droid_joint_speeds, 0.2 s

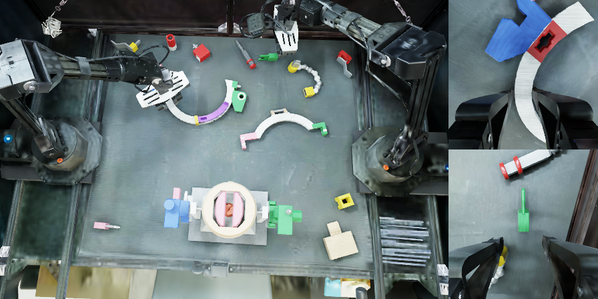R joints -50 26 -2 7 63 -60, 344 -155 65, -2 10 -100, 99 13 -1, 44. L joints 28 10 34 7 43 -99, 163 176 17, 9 -1 -100, 53 -85 6, 22. Camera -254 -10 1008, 27 1 -96, 4 -100 0

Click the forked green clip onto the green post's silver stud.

[0.01, 0.05, 0.01, 0.00, -0.07, 0.00, 0.26, 0.00, 0.00, 0.00, 0.00, 0.01, 0.00, 1.00]
